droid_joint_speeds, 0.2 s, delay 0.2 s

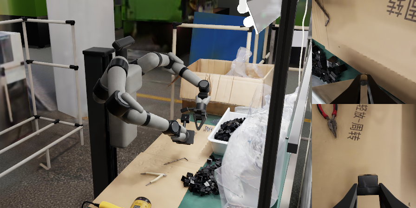R joints -56 56 -83 -113 33 2 -33, 365 12 92, -7 79 -61, 100 10 1, 23. L joints -30 78 -41 -115 -58 -55 -10, 391 174 94, 6 -63 -78, -2 78 -63, 7. Torso joints 520. Base. Camera 767 -1520 860, -32 88 -34, 94 34 0

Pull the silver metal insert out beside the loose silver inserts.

[-0.07, -0.08, -0.04, -0.05, -0.04, 0.18, 0.04, 1.00, -0.08, -0.02, 0.02, 0.09, -0.05, -0.11, -0.17, 1.00, 0.000, 0.000, 0.000, 0.00]
